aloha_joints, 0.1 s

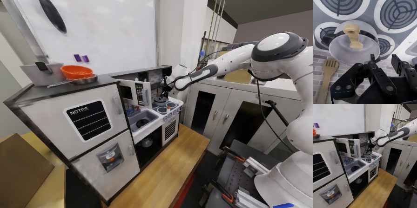R joints -55 52 54 -95 -41 152 -10, 786 -91 102, 50 18 -85, -34 94 0, 38. Camera 227 451 464, 67 -57 -48, -67 -74 -4
[-0.956, 0.905, 0.950, -1.652, -0.721, 2.648, -0.181, 0.43]

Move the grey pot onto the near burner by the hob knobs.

[-0.944, 0.907, 0.940, -1.645, -0.725, 2.650, -0.176, 0.43]
